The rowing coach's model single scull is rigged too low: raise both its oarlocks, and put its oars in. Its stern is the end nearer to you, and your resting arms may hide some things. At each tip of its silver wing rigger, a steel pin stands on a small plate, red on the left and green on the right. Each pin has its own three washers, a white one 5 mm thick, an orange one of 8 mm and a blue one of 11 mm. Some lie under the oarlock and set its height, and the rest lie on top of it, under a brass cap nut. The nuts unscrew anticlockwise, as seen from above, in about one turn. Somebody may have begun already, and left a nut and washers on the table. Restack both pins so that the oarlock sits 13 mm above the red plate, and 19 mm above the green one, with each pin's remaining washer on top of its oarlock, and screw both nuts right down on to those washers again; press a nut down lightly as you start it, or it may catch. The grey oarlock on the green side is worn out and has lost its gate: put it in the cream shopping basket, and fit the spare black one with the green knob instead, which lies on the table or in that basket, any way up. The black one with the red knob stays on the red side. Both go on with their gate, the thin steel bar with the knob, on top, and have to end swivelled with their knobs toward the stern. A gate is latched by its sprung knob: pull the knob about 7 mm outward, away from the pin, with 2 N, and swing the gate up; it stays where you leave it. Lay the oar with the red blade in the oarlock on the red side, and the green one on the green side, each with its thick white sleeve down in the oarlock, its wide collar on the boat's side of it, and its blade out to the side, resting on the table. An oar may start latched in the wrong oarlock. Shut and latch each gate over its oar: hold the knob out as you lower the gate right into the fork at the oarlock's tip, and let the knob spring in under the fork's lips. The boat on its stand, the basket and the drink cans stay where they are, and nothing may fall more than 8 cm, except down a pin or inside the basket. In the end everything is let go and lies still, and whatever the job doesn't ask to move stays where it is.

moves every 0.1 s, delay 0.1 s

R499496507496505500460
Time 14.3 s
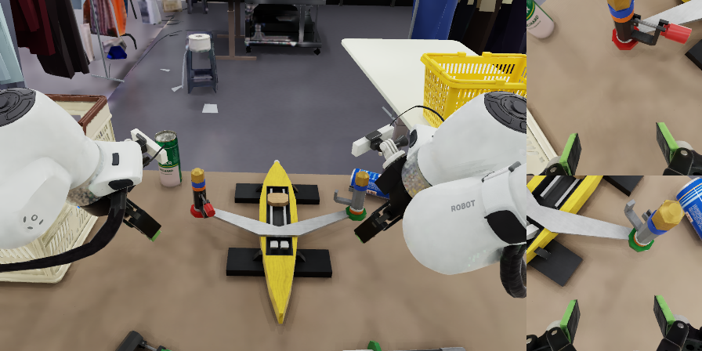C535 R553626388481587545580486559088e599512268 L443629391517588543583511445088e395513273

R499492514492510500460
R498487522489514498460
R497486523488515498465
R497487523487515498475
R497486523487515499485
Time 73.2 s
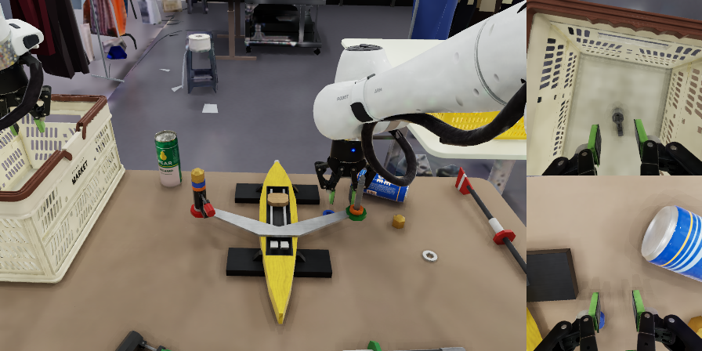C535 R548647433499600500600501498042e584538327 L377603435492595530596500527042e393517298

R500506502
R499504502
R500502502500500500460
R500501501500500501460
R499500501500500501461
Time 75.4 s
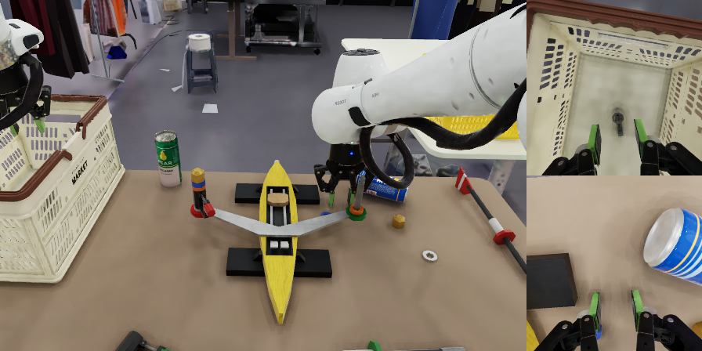C535 R547646434500600500600500498040e584539327 L377603435492595530596500527042e393517298

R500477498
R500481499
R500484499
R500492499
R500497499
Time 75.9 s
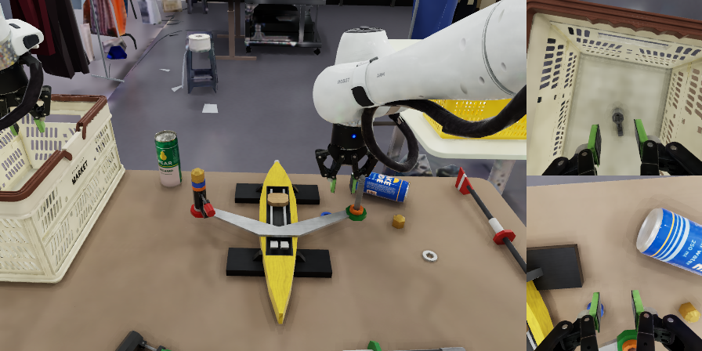C535 R547637433500600500600500498040e584536325 L377603435492595530596500527042e393517298

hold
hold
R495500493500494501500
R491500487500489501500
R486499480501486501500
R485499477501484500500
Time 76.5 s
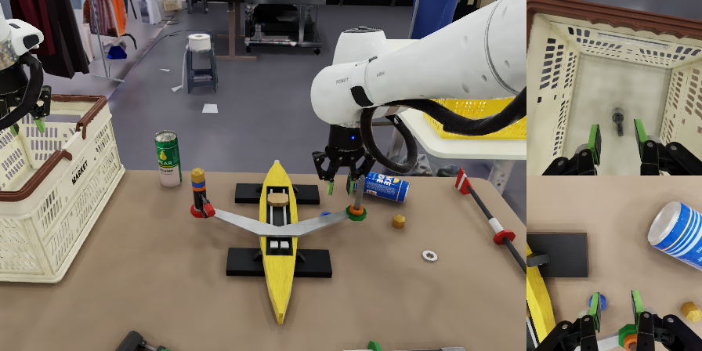C535 R544638429499600499599501511040e584534323 L377603435492595530596500527042e393517298

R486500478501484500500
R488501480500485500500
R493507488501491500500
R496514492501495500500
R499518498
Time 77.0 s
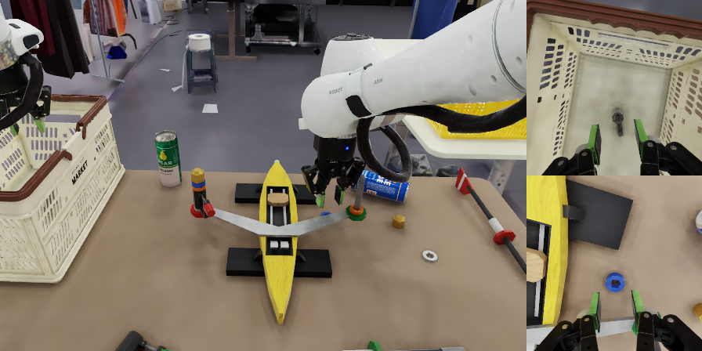C535 R538640421499600500595501532040e584531319 L377603435492595530596500527042e393517298

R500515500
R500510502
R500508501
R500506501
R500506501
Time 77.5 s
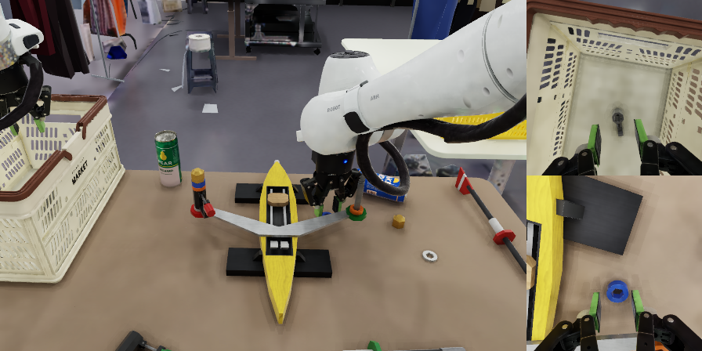C535 R538646420498600499594502533040e584532320 L377603435492595530596500527042e393517298

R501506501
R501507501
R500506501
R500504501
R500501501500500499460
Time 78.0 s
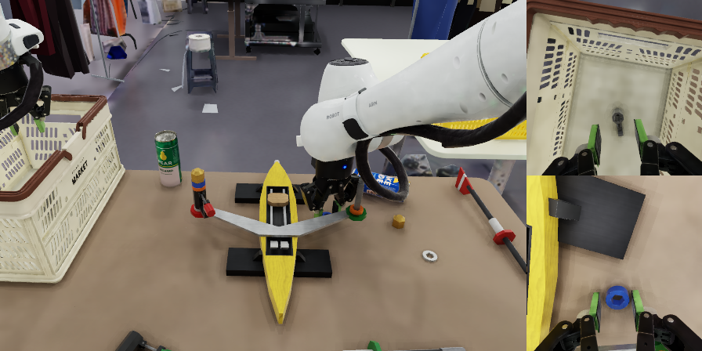C535 R538648420498600499594502533040e584533321 L377603435492595530596500527042e393517298

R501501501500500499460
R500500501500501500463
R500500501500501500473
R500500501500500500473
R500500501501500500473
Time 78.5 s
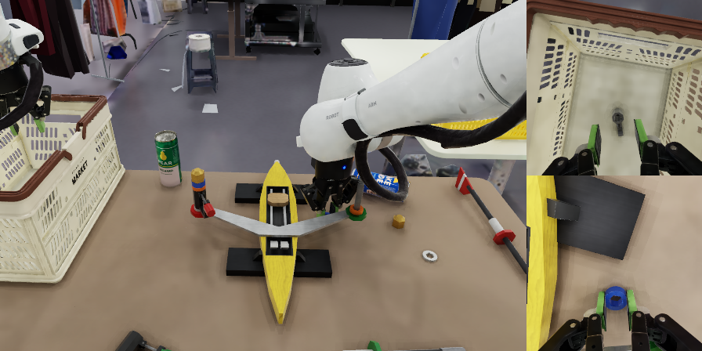C535 R538649421498600499594502533027e583533321 L377603435492595530596500527042e393517298

hold
hold
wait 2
R501490499
R500480500
R500466500499497499490
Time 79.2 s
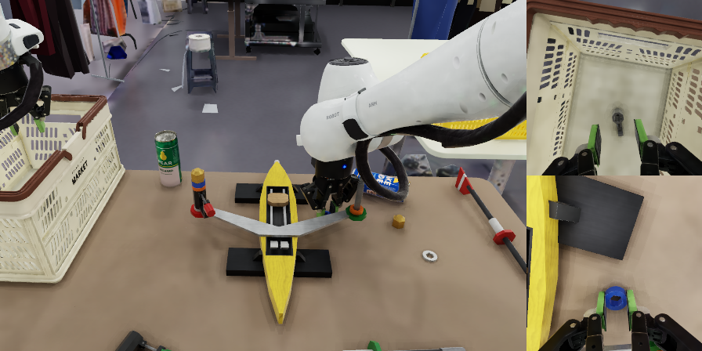C535 R538645421499600501595501533027e584532320 L377603435492595530596500527042e393517298

R499460499499495500490
R498453500499492500490
R499448499500490500490
R502450498499489500490
R504456497499489501490
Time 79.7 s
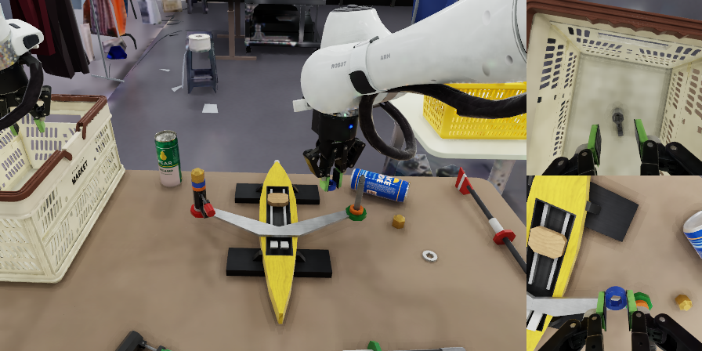C535 R538621421500600501588500547027e586527313 L377603435492595530596500527042e393517298

R512467494499490501490
R517471491500490500490
R519482489500492500490
R516492490499495501490
R513500492499496501490
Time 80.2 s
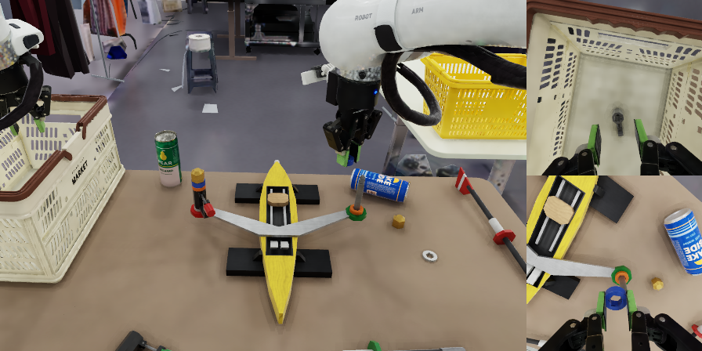C535 R545609417500600500581500559027e589522306 L377603435492595530596500527042e393517298

R510499494500497501490
R507497495
R505500496500498500490
R505504498
R504505498
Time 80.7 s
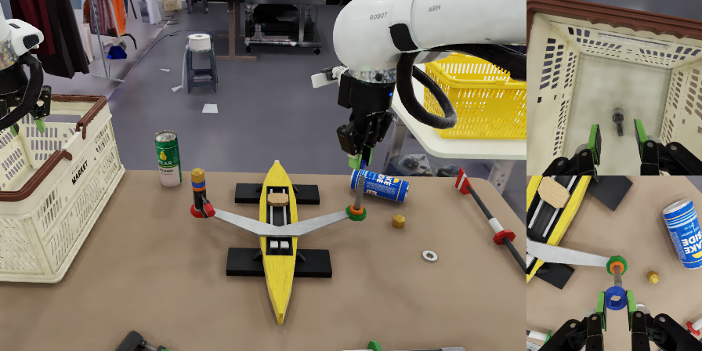C535 R549609414500600499578500562027e590520303 L377603435492595530596500527042e393517298

R505504498
R505503498500499500490
R503502499
hold
hold
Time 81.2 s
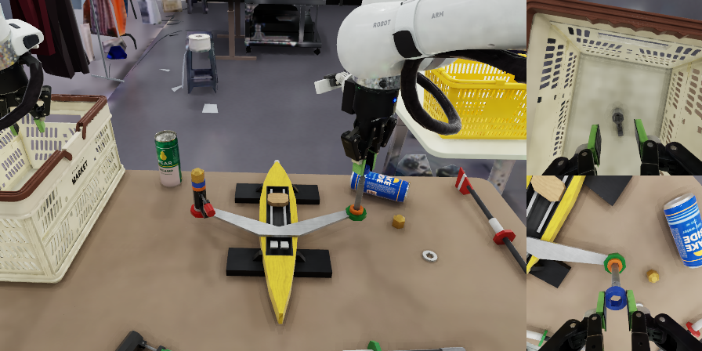C535 R551611414500600499578500563027e591520302 L377603435492595530596500527042e393517298

hold
R501503500501499501490
R502507498501499502490
R501508497
R501505497500508501490
R500503497500516501490
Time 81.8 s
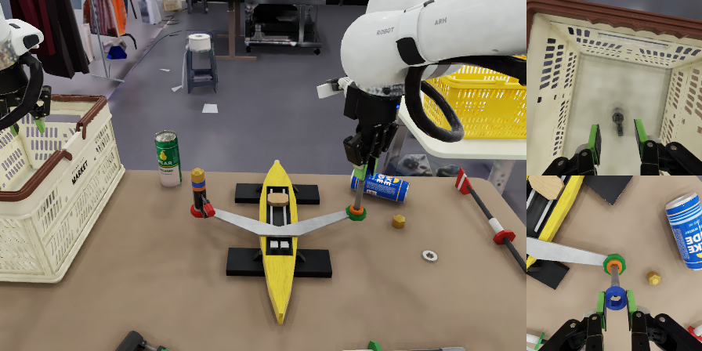C535 R552614413499600500580501560027e591519302 L377603435492595530596500527042e393517298

R499504497500518500490
R496504498500518500490
R498502500500519500490
R503503503500519500490
R500503503500518500490
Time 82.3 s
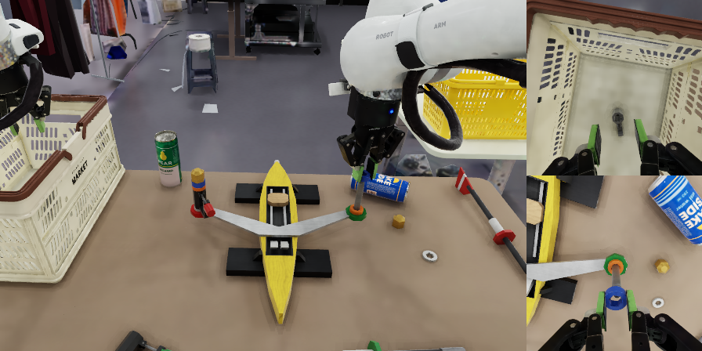C535 R552615412498600501596501529027e591519301 L377603435492595530596500527042e393517298

R494503502500518500490
R496504502500519500490
R500504503500519500490
R500505501500510500490
R499505500
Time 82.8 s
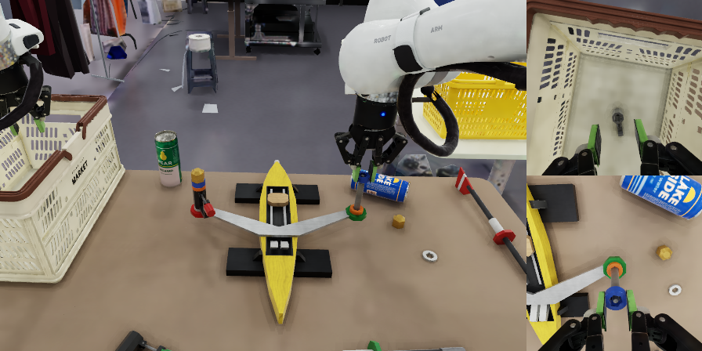C535 R552616413499600501600501499027e590520302 L377603435492595530596500527042e393517298

R499508500
R499510501
R499511501
R499511501
R499510501
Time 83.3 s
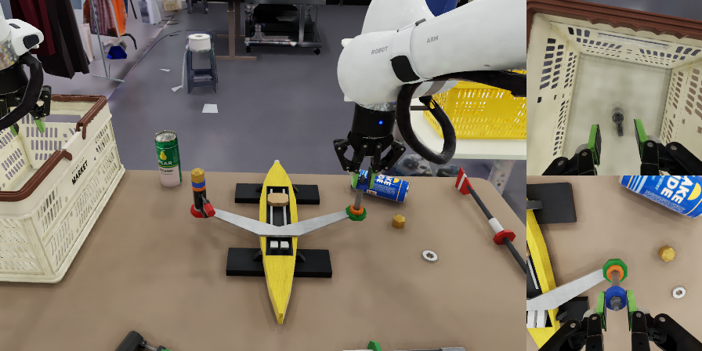C535 R552621412499600501600501499027e590520303 L377603435492595530596500527042e393517298

R499507501
R499507501
R499508500
R499511500
R499510501
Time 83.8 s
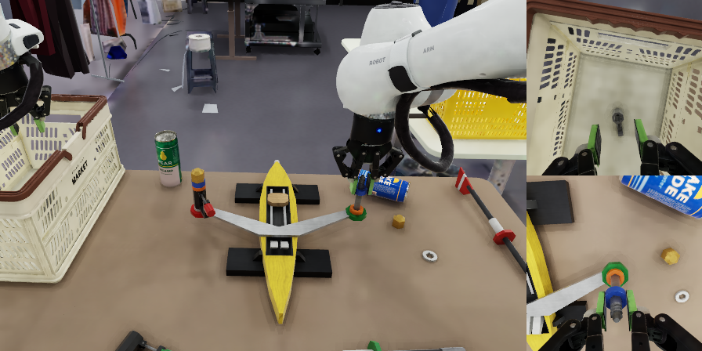C535 R552625412499600501600501499027e590521304 L377603435492595530596500527042e393517298

R499509501
R499508501
R499508500
R499508500
R499505501
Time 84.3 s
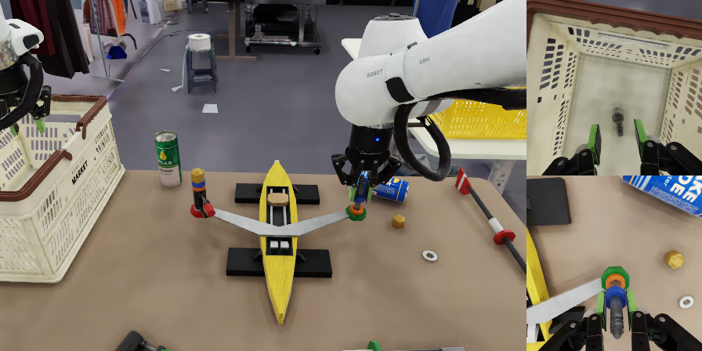C535 R552628412499600501600501499027e590521305 L377603435492595530596500527042e393517298

R499503501
hold
hold
hold
R499500501500500500515
R499500500499500500515
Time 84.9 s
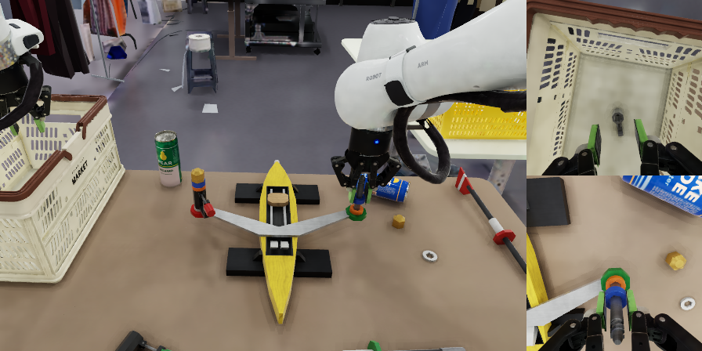C535 R552629413499600501600501499027e589522306 L377603435492595530596500527042e393517298

R499500500499500500515
R500500500500500500507
hold
hold
hold
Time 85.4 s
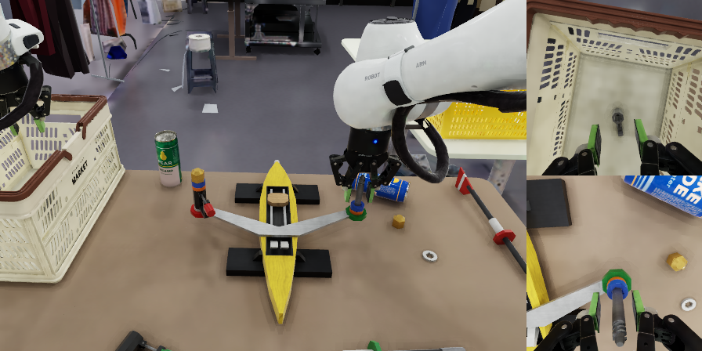C535 R551629413499600501600501499041e589522306 L377603435492595530596500527042e393517298

hold
hold
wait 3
R500488500 L508496492499498499489
R500477500 L516491484498496499489
R500468499 L523486475498495499491
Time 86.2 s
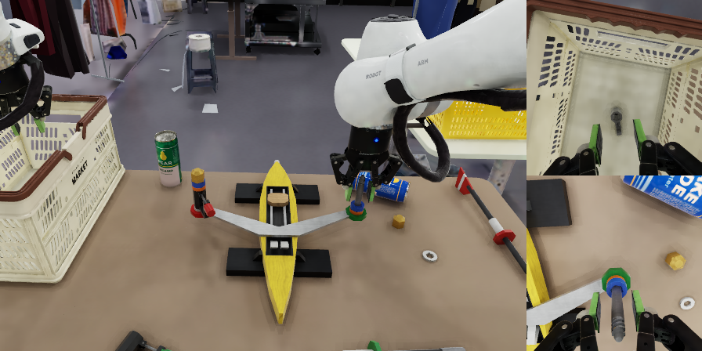C535 R551625413499600502600501500041e590521305 L380602433492596529595499530031e393516296

R500470499 L521484472498494499500
R500472500 L521487472498494498500
R500481500 L514491481498496499500
R500484500 L515491481498496499500
R499486500 L517490478498495499500
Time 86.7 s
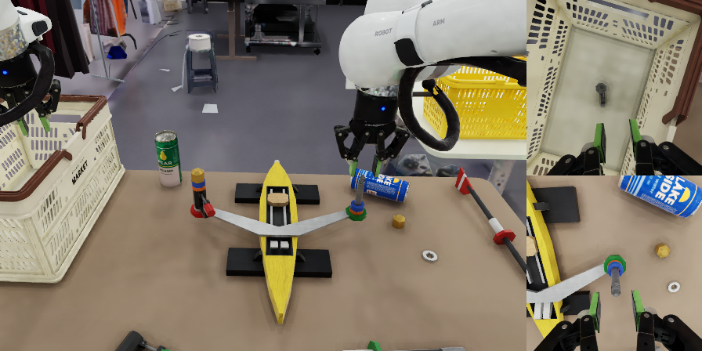C535 R552613413499600502600501500041e590519301 L389596422493597525592497538031e392514285

R499481501 L524485472498494499500
R500485499 L515489479498496499500
R500492499 L514493481498496499500
R499495500 L518494479498494498500
R499492500 L526490471497494498500
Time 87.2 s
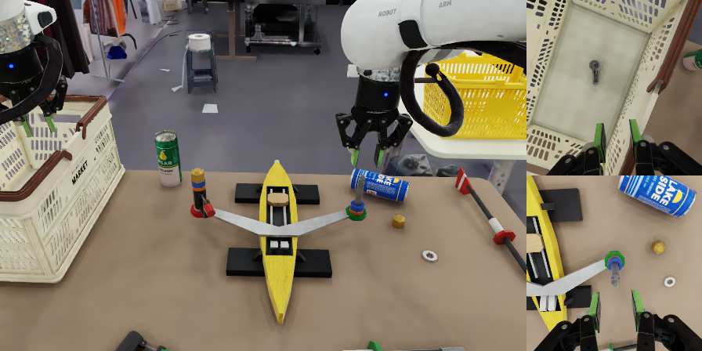C535 R552607413499600502600501500041e591519300 L400591411494598521588496547031e391513278

R499493500 L515492478498496499500
R499496500 L514497481498496499500
R499498500 L519499478498495499500
R499497500 L527495470498494499500
R499498500 L516495478499496499500
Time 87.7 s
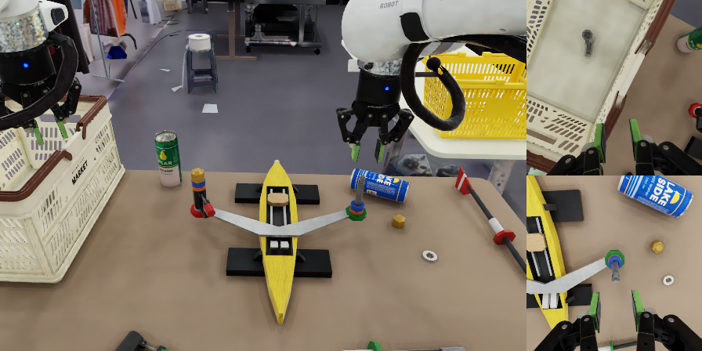C535 R552604413499600502600501499041e591519300 L410588398495598516584496554031e390513270

L514499480498496499500
L518502478498494498500
L526500471498494498500
L517499478499496499500
L515500479498496499500
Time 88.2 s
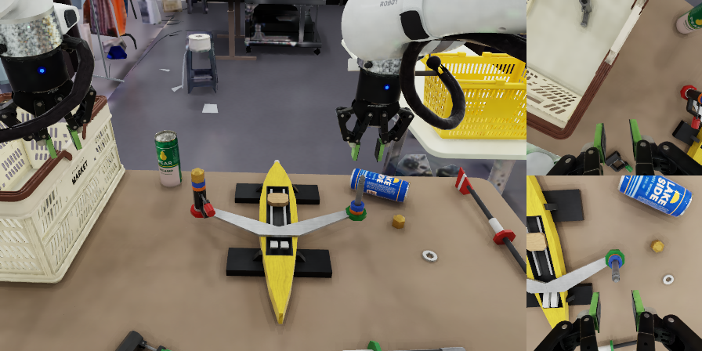C535 R551604413499600502600501500041e591519300 L420588387496599513579495561031e389514262

L519501477498494498500
L526500470498494498500
L516499478499496499500
L515503480498496499500
L519506478497494498500
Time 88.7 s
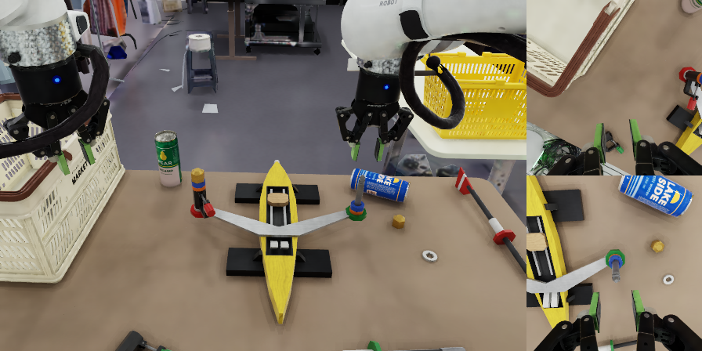C535 R551604413499600501600501500041e591519300 L429588377499600509574495568031e388515256

L525508471497494498500
L513503482499496499500
L511509484499496499500
L514516482498494499500
L522522475498494498500
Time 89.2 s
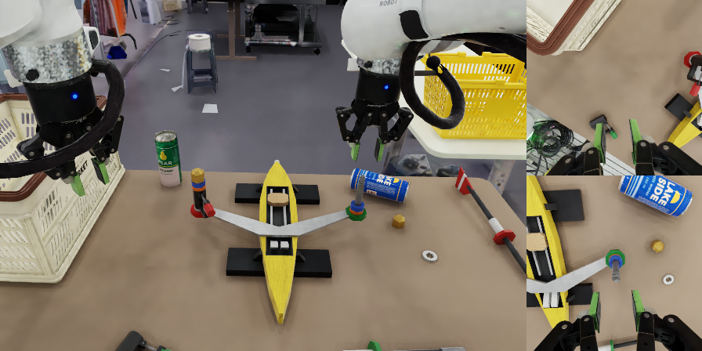C535 R551604413499600501600501500041e591519300 L438593366501600505567496574031e388516253

L519523478499494498500
L515525481498494498500
L515528482498494498500
L511518488499496499500
L510518488499496499500
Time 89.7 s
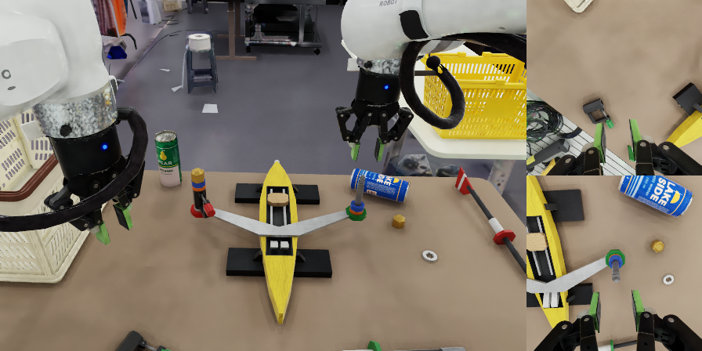C535 R551604413499600501600501500041e591519300 L447605356504600502559496580031e388516251

L512521485498494499500
L517530481498494498500
L512521487499496499500
L511519488499496498500
L512522485498495498500
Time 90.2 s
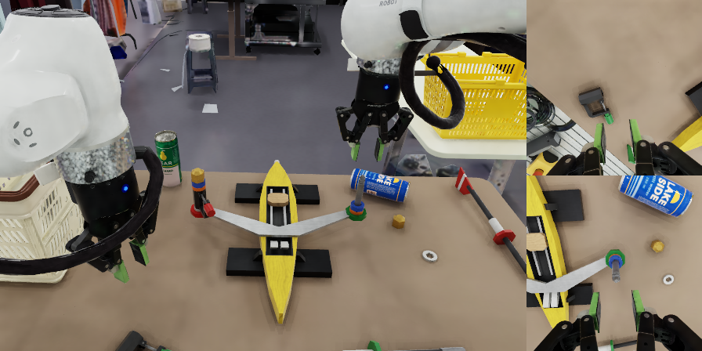C535 R551604413499600501600501500041e591519300 L452615349506600499553498585031e389516251

L516529482498494498500
L511521488499496499500
L509515491499497499500
L508514491499496499500
L509516490499497499500
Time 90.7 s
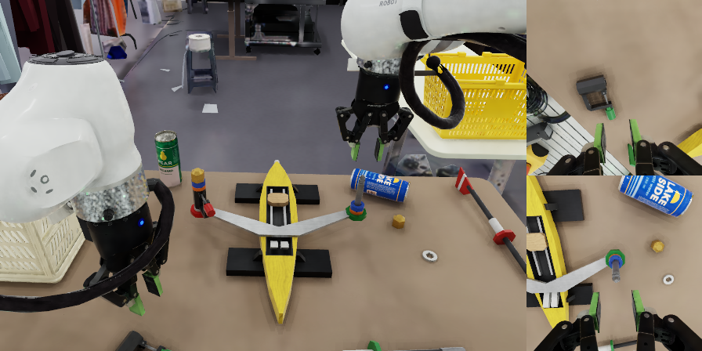C535 R551604413499600501600501500041e591519300 L458626342510599496545499589031e390516253

L507512493500498500500
L505508494500498500500
L504507495
L503507495499498500500
L503506497
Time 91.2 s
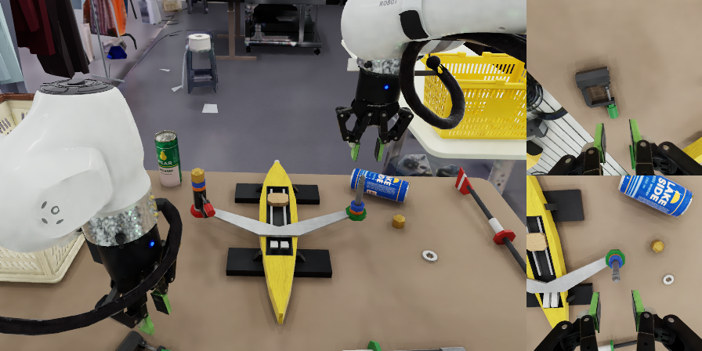C535 R551604413499600501600501500041e591519300 L461630339511599495542500591031e391515254

L503506497
L504506496500499499500
L502505496
L501503498
hold
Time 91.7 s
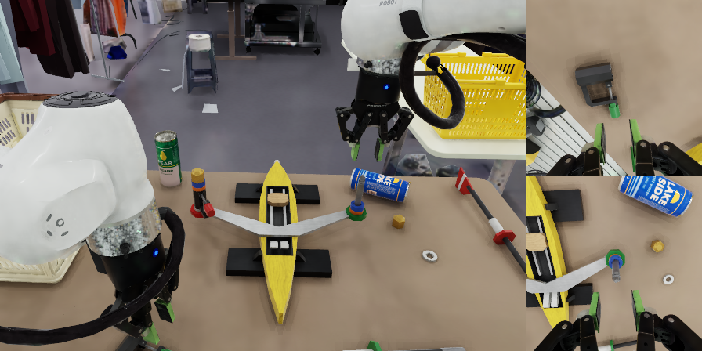C535 R551604413499600501600501500041e591519300 L462633338512599495541500591031e392515256

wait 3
L503511497500498501500
L506521495500496501500
L505519496
L503515498
L502512498
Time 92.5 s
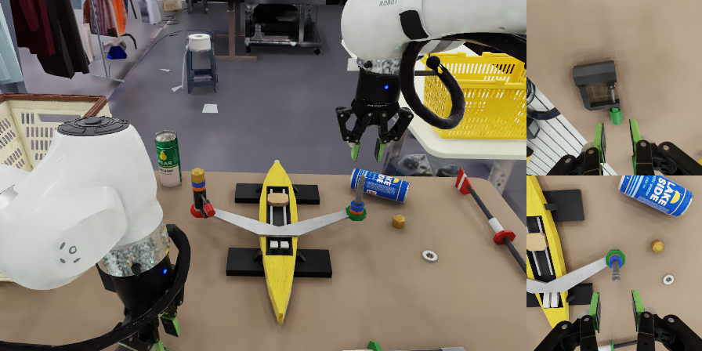C535 R551604413499600501600501500041e591519300 L464639336511599495538500592031e394514260

L503516498500499499500
L504515499
L502508500
L501506499
L500506499
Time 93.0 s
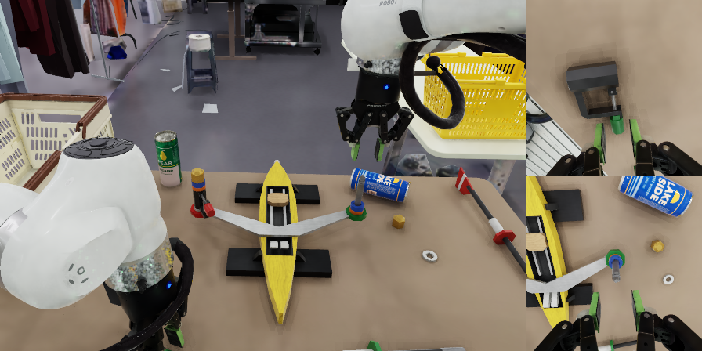C535 R551604413499600501600501500041e591519300 L465645335512599495537500593031e396514263

L500508499
L501508500
L501506500
L501505500
L501503500500500500469
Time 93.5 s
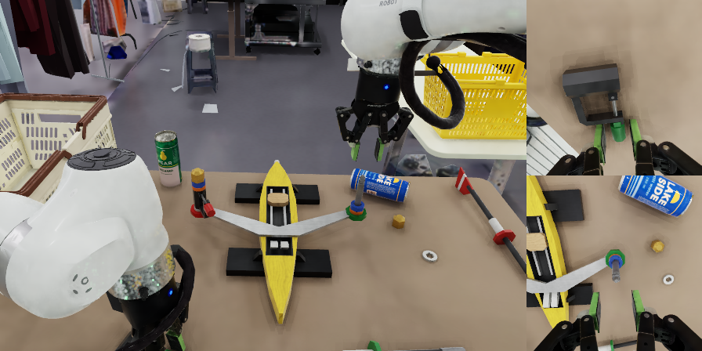C535 R551604413499600501600501500041e591519300 L465648335512599495537500593031e398513266

L500501500500500500469
L500500500500500500473
L500500500500500500482
L500500500500500500485
L500500500500500500485
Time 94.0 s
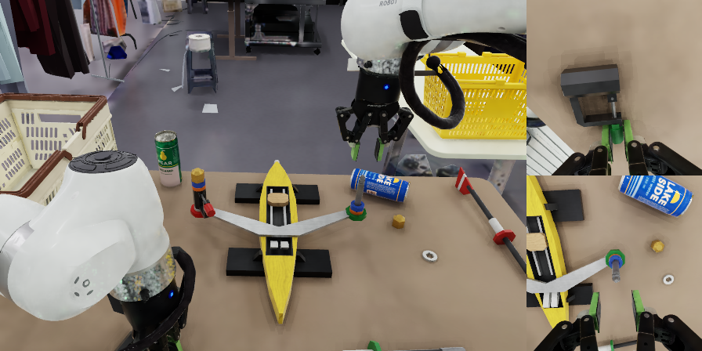C535 R551604413499600501600501500041e591519300 L466649335511599495537500593016e397514265

L500500500500500500485
hold
L499489500
L499479501
L500469504501501500490
L502469507502502499490
L508473515504505496490
L513476520506508494490
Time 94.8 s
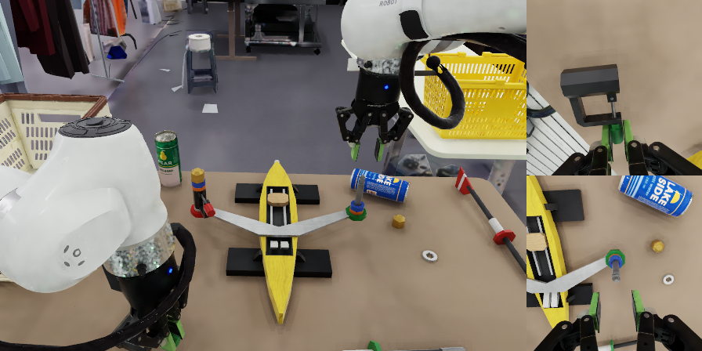C535 R551604413499600501600501500041e591519300 L468636338514599498541496591016e394514259

L514480520506507494490
R494496499499499503500 L515480519506507494490
R488492498498497506500 L516478521506508493490
R486490498497495507500 L516478522506508493490
R484489498497494508500 L516480521506508493490
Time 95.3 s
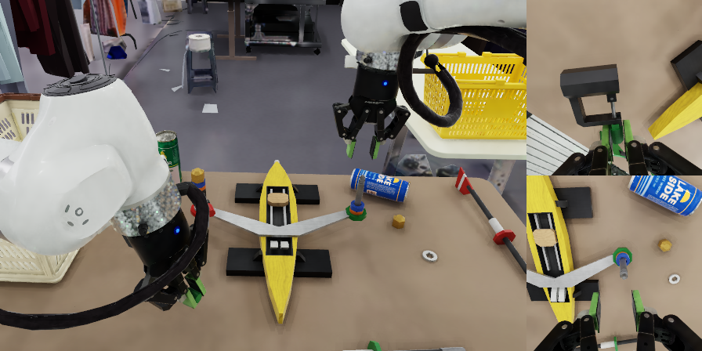C535 R547601412493600499600508503041e591519300 L476624349526596507551480583016e392514260

R480488498497494510500 L516479522507508493490
R479486497497494511500 L516479522506508493490
R479486496497493511500 L516479522506508493490
R478487497496493511500 L517479523506509493490
R478487497496493510500 L516480521506508493490
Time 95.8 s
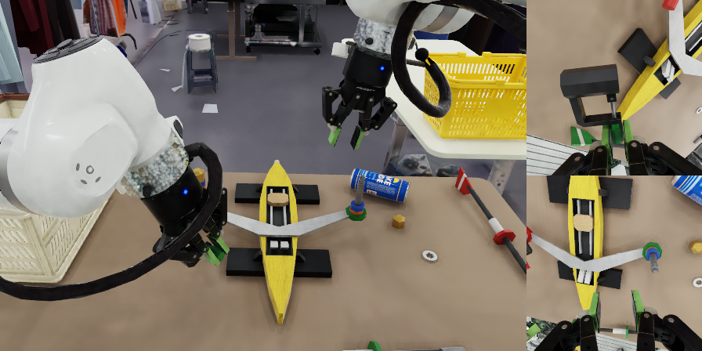C535 R536595411474596493595526514041e591520302 L484613361540591514559463572016e392514264

R479486498497493510500 L516479521506508493490
R479485497497493511500 L517478522507508493490
R479486496497494511500 L517479522507508494490
R479487497497493511500 L516479522506508494490
R478486497497493511500 L517478523506508493490
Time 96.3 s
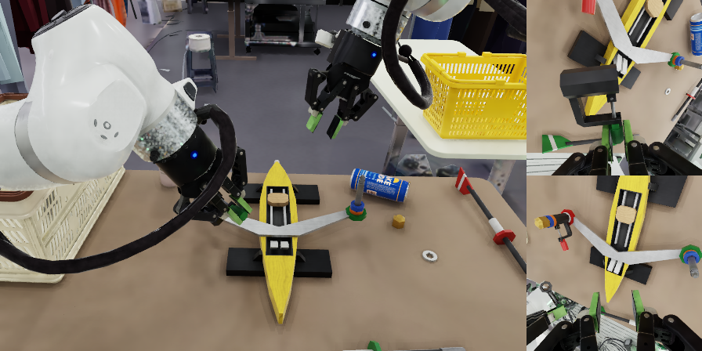C535 R525588410458590484586544523041e590522307 L493602371552584518564449558016e393513270

R479485497496493510500 L516478522506508493490
R479485498496493511500 L516480521506508493490
R479486498497493511500 L514482519506507494490
R482487498498494510500 L512484518505506495490
R490491498498497505500 L508491510503504497490
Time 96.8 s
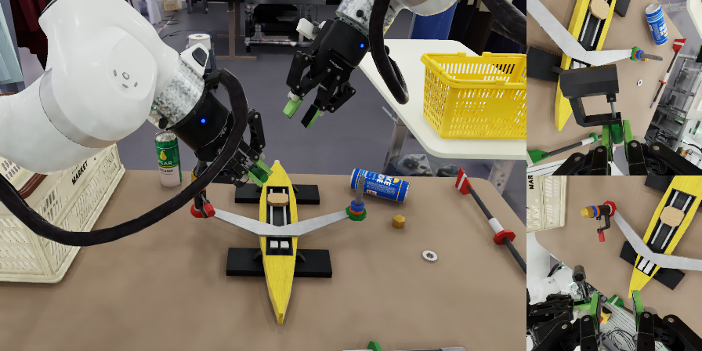C535 R514582409445579474573561530041e590526313 L501592381563576519564436543016e395513276

R487490498498496506500 L508489511503504496490
R482488498497494509500 L509486514504505495490
R483488498497495509500 L510486514504505496490
R491492500498497506500 L508492509502504498490
R495494499500498503500 L504496505
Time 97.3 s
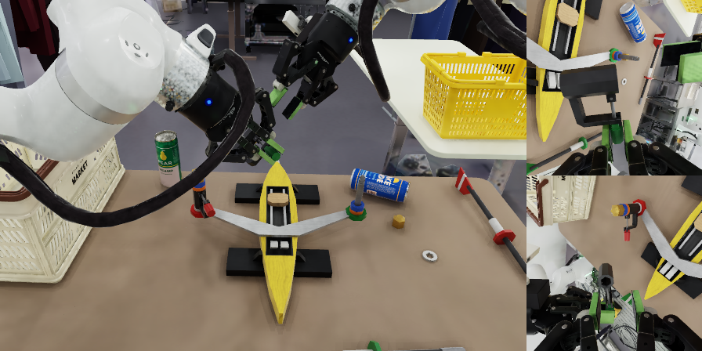C535 R507577408438571467563570533041e589529318 L505587387568571518563431535016e397513280

R496496498500498502500 L501496504501501498490
R498498500 L500499502
hold
hold
hold
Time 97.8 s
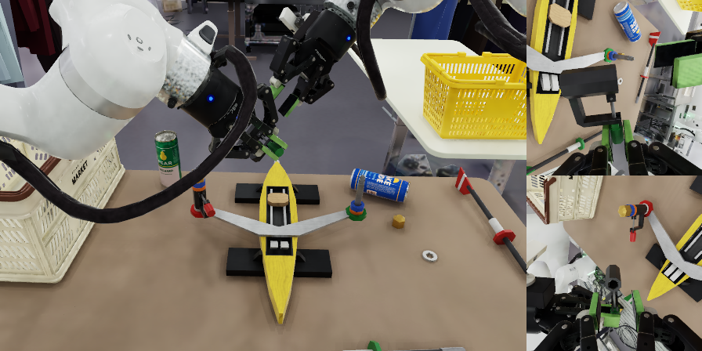C535 R506576408438571466562571534041e589530318 L506586387570569518562429534016e398513281

hold
hold
hold
hold
hold
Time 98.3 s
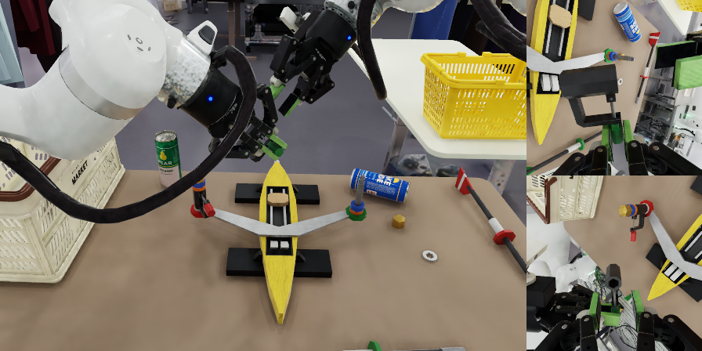C535 R506576408438570466562571534041e589529318 L505586387570569518562429534016e398513281

R495505495
R490510491
R486515488
R487514490
R491510492501500499500
R493509495
